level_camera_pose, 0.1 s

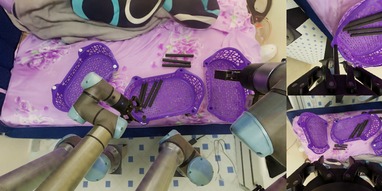R 304 473 209, 2 88 47, -100 1 3, 88. L -32 733 89, 61 71 -36, 52 -2 85, 50. Camera 933, -1 96 26, 100 1 0
R576618302502588547400501503088 L492683272561571464552498585050

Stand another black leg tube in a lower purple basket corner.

L487677276561571465552498585050
